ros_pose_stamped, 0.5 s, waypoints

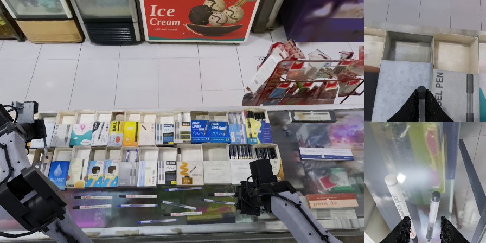R 216 -162 32, 12 27 -96, -99 13 -9, 29. L 495 540 94, 62 0 -79, 6 -100 4, 8. Camera 40 48 934, 48 -3 -88, -4 -100 1
right_pose: {position: {x: 0.2159, y: -0.1615, z: 0.0319}, orientation: {x: -0.657, y: 0.739, z: 0.062, w: 0.136}}
right_gripper: {position: 0.0294}
left_pose: {position: {x: 0.4946, y: 0.5402, z: 0.0945}, orientation: {x: 0.944, y: 0.036, z: 0.326, w: 0.011}}
left_gripper: {position: 0.0077}

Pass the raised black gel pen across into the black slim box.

right_gripper: {position: 0.0301}
left_pose: {position: {x: 0.4982, y: 0.5444, z: 0.0928}, orientation: {x: 0.944, y: 0.021, z: 0.328, w: 0.012}}
left_gripper: {position: 0.0000}
